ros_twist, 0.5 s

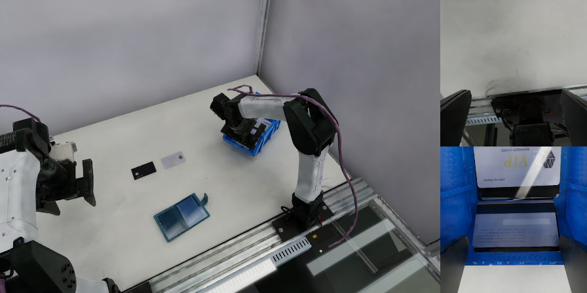R 351 -258 61, 28 -46 -84, -88 -47 -4, 88. L 247 303 200, 16 -4 -99, -17 -99 1, 87. Camera -178 82 815, 56 -26 -79, -43 -90 0

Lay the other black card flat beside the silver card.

right_twist: {linear: {x: -0.001, y: 0.000, z: 0.000}, angular: {x: -0.01, y: 0.04, z: 0.06}}
right_gripper: {position: 0.088}
left_twist: {linear: {x: 0.000, y: 0.000, z: 0.000}, angular: {x: 0.00, y: 0.00, z: 0.00}}
left_gripper: {position: 0.088}
